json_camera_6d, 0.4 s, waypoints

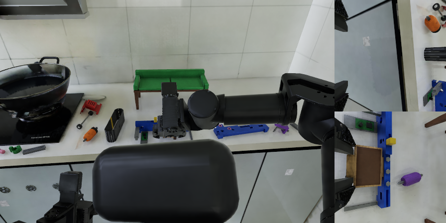R 6 90 798, -2 33 94, 100 -2 3, 43. L -237 280 699, 6 2 100, 100 5 -6, 82. Camera 562, 0 -83 -55
{"right": {"position": [0.006, 0.090, 0.798], "rotation": [-0.027, -0.942, 0.334, 0.999, -0.019, 0.028], "gripper": 0.043}, "left": {"position": [-0.237, 0.280, 0.699], "rotation": [0.048, -0.999, 0.017, 0.997, 0.047, -0.061], "gripper": 0.082}}

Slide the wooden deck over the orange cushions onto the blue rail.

{"right": {"position": [0.008, 0.087, 0.803], "rotation": [-0.049, -0.942, 0.333, 0.998, -0.034, 0.051], "gripper": 0.000}, "left": {"position": [-0.237, 0.280, 0.699], "rotation": [0.048, -0.999, 0.017, 0.997, 0.047, -0.061], "gripper": 0.082}}
